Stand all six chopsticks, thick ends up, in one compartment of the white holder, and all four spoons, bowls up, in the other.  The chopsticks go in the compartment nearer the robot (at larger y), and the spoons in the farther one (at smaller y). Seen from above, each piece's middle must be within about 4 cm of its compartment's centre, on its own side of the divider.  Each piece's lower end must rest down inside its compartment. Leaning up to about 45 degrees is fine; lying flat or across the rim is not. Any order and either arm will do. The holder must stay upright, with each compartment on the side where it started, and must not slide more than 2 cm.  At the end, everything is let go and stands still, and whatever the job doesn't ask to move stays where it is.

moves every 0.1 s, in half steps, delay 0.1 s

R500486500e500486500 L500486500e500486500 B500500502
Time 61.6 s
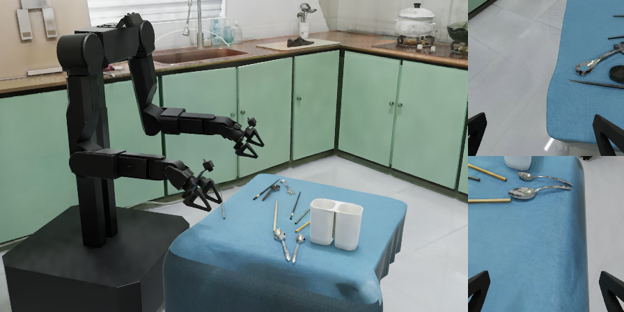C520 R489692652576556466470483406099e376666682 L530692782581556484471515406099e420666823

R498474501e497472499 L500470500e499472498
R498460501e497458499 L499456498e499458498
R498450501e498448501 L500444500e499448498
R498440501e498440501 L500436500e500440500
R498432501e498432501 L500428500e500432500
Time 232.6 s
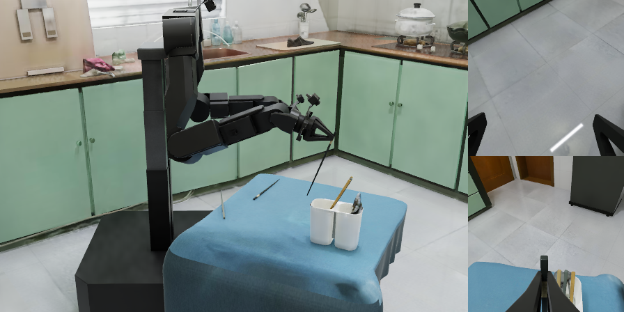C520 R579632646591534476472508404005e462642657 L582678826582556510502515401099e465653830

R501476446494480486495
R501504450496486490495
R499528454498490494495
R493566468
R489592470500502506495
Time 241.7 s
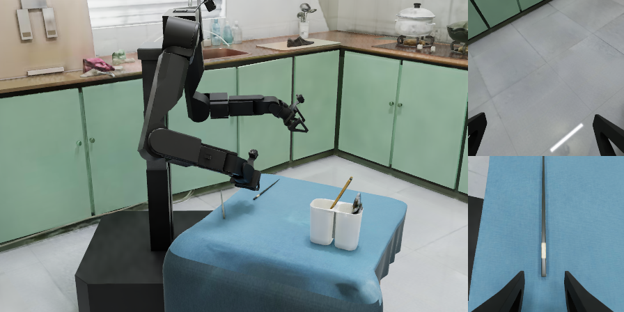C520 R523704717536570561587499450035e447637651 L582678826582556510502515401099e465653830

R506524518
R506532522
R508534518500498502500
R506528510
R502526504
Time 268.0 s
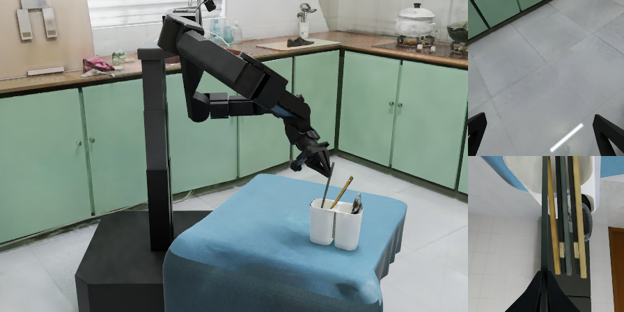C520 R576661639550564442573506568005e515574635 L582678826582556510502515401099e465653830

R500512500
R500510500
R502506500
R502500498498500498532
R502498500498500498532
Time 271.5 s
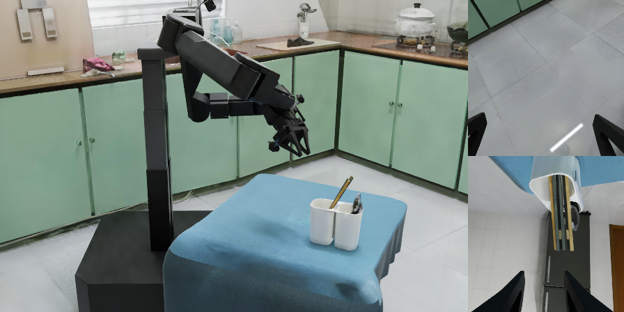C520 R559650657549563439574507567035e511574633 L582678826582556510502515401099e465653830

R500498512e508490504
R500498510e508490504
R502496510
R500498512
R500498510
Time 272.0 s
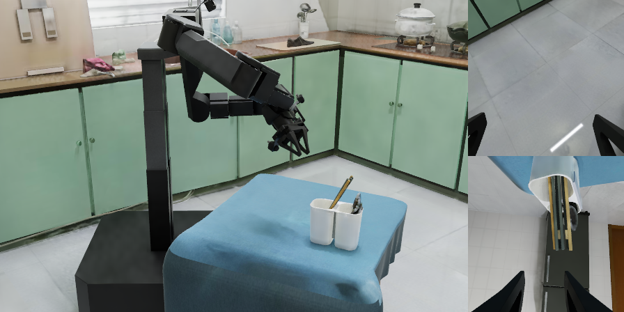C520 R559650657549562440574507567035e512573633 L582678826582556510502515401099e465653830

R500498506
hold
hold
hold
hold
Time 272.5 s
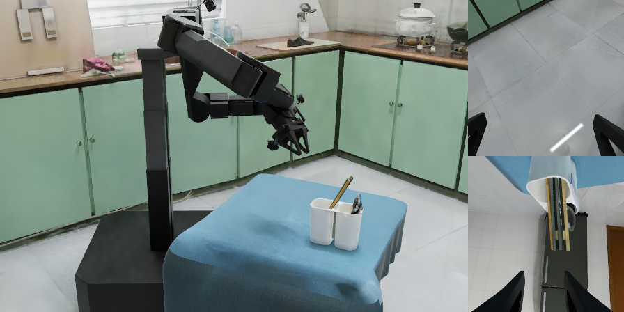C520 R559650659550563440573506568035e512573634 L582678826582556510502515401099e465653830

hold
hold
hold
hold
hold
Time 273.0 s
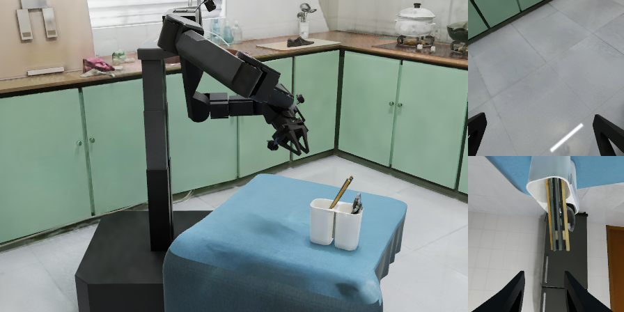C520 R559650659550563440573506568035e513573634 L582678826582556510502515401099e465653830

hold
hold
hold
hold
hold
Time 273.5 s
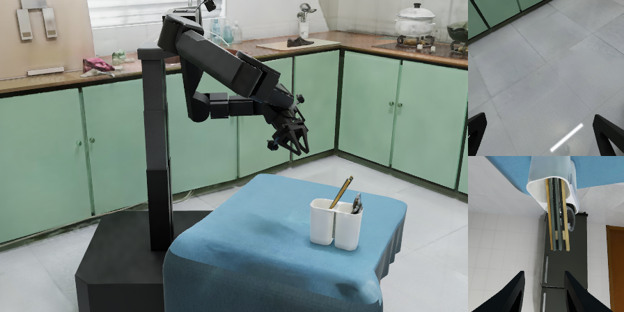C520 R559650659550563441573506568035e513573634 L582678826582556510502515401099e465653830

done
